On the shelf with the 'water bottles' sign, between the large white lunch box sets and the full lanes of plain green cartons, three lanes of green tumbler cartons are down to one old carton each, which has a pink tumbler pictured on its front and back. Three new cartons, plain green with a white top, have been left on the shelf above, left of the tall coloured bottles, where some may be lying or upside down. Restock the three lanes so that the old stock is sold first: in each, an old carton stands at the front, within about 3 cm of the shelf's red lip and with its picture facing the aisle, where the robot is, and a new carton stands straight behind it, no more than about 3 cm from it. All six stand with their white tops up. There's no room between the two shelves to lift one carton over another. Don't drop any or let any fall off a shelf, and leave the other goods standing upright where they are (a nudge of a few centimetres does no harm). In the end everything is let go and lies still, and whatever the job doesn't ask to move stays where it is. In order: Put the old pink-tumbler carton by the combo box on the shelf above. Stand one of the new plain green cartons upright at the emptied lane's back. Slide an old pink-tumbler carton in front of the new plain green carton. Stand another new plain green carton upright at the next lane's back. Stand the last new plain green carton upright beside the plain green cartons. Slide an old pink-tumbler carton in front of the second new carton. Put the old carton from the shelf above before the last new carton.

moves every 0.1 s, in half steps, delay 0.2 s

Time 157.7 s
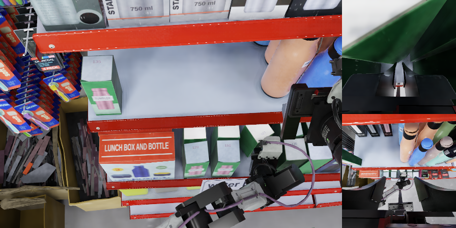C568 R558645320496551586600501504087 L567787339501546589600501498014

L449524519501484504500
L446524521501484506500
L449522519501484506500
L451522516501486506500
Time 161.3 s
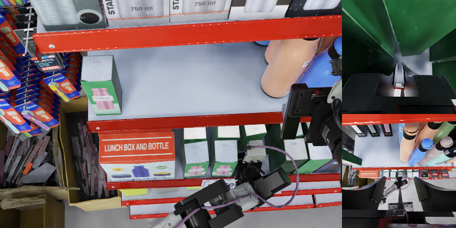C568 R558645320496551586600501504087 L554795335490547588599508507014

L567426466501516486500
L559424458497514487500
L558422451496512489500
L561422448495510487500
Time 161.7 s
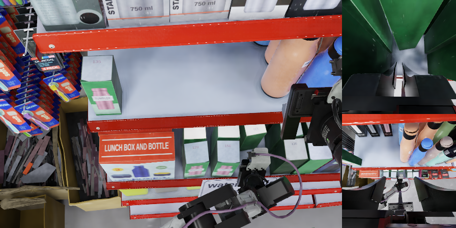C568 R558645320496551586600501504087 L557791329494547588600508502014

L553426456493510486500
L537434463490508490500
L523428480488508491500
L517420489485508493500
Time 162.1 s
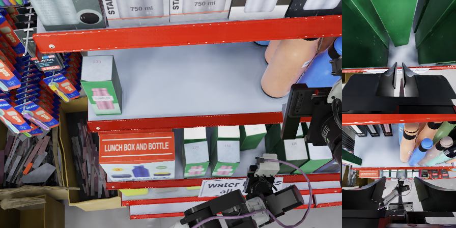C568 R558645320496551586600501504087 L561783323499548588600505498014

L513404495483510492500
L515390499486508491500
L507384504488508491500
L496386507490506492500
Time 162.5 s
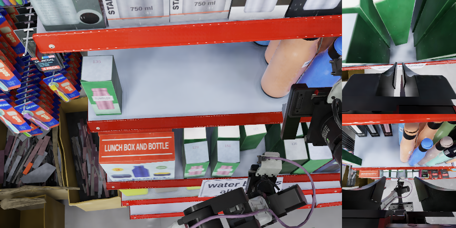C568 R558645320496551586600501504087 L561774321502554584600504495014

L485394505489506495500
L479398504490506498500
L471402502492506498500
L465404500492506498500
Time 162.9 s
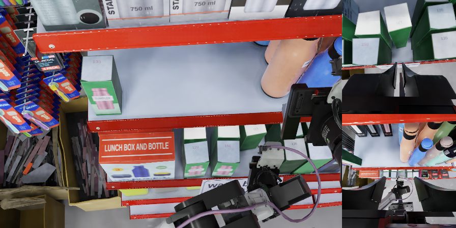C568 R558645320496551586600501504087 L558759322503556583600501495014

L457408501492506498500
L454410504494506499500
L448416503494504499500
L446418502494504499500
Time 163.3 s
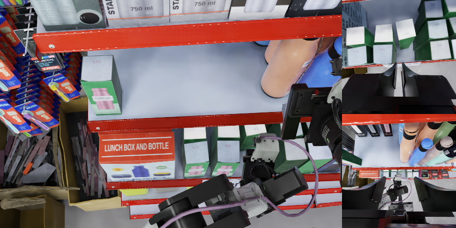C568 R558645320496551586600501504087 L551747323503558582600501496014

L444422502494506499500
L440424501496506499500
L438426501496506499500
L440428501496506499500
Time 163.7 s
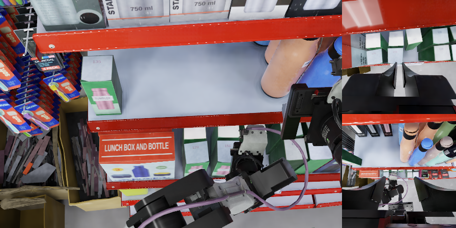C568 R558645320496551586600501504087 L540737324501559581600502497014

L442428502497506497500
L440430501497506497500
L434432500497506497500
L433436497496508499500
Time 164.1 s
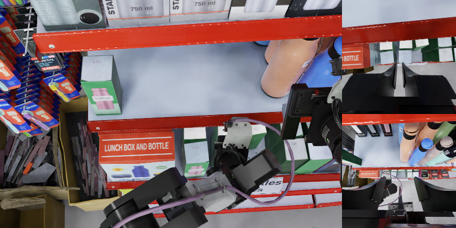C568 R558645320496551586600501504087 L530728325500559580600502498014

L433438496496508499500
L433440496498508500500
L434440494498508500500
L432442493498508500500
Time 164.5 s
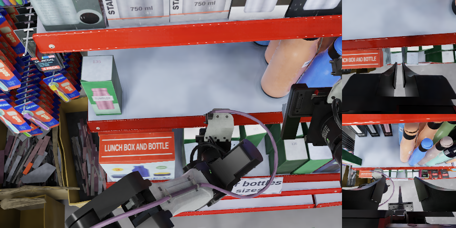C568 R558645320496551586600501504087 L518719326499559581600502500014

L432444493496510499500
L430446493496510499500
L430450491498510502500
L433452489498510502500
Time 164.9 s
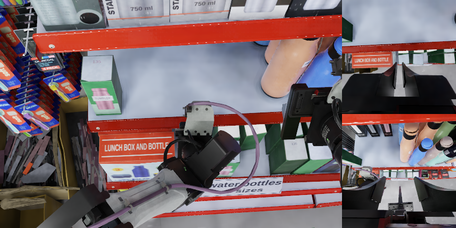C568 R558645320496551586600501504087 L506710327498559581600501501014

L433454487498512502500
L431454489498512500500
L431454487498512500500
L435454488498512500500
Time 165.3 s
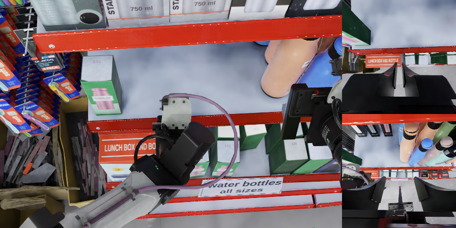C568 R558645320496551586600501504087 L494702327497558582600502502014

L437458488498512500500
L436460486500514500500
L436462486500514500500
L438462486500514500500
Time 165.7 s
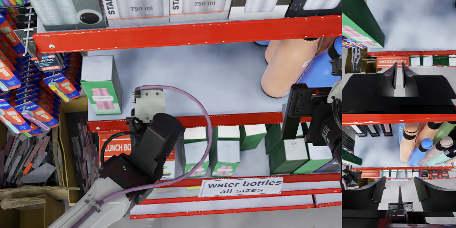C568 R558645320496551586600501504087 L481694328496557582600501504014

L441462491502516500500
L442464493502516500500
L442464502504516499500
L447464507504516499500
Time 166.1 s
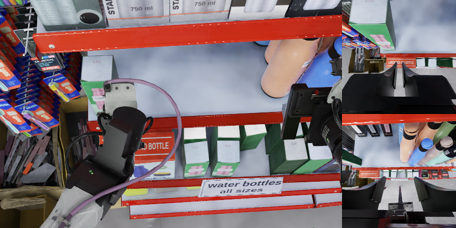C568 R558645320496551586600501504087 L468687329494555583600502506014

L474472507505518497500
L488472518509520498500
L495466530513520495500
L497464532515516495500
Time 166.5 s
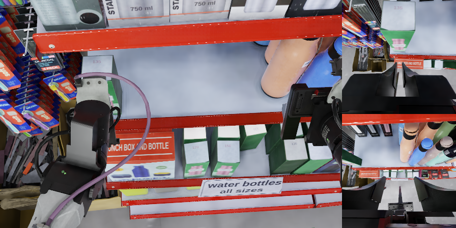C568 R558645320496551586600501504087 L458687329494557582600503506014

L507468543517516496500
L516470549517516496500
L515468552517514496500
L515462544520512494500
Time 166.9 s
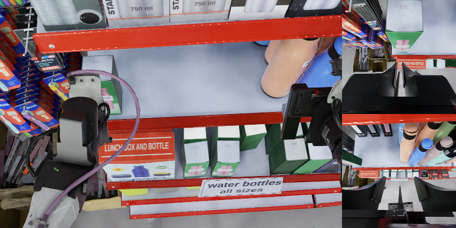C568 R558645320496551586600501504087 L455689331495559581600503504014

L517460543522512495500
L518462539520512494500
L518468541517512496500
L517468536517510496500
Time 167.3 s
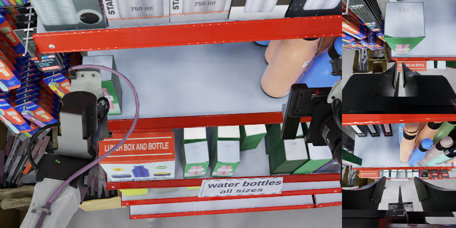C568 R558645320496551586600501504087 L455690334495558581600502504014

L516466538517510496500
L516464538517510496500
L515464536517510496500
L515462532517510496500
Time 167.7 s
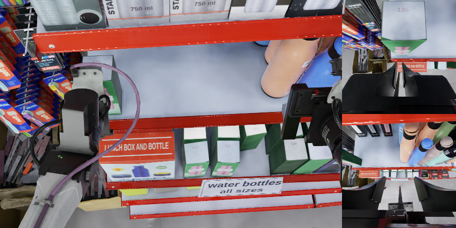C568 R558645320496551586600501504087 L455691336495559581600503504014

L514460528519510496500
L514458528519510496500
L515460526517510496500
L515462524517510496500
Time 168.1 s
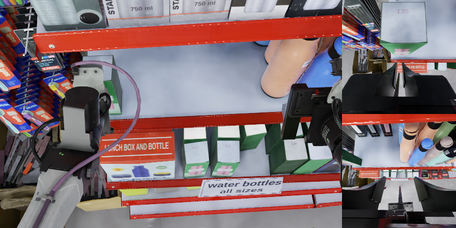C568 R558645320496551586600501504087 L455691337495558581600503504014

L514466521515510495500
L509472516511506496500
L506480510507504497500
L503488505
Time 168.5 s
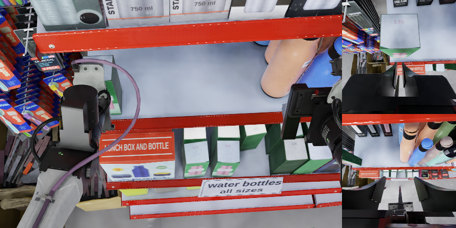C568 R558645320496551586600501504087 L456688340499554584600501500014

L500496500
hold
hold
hold
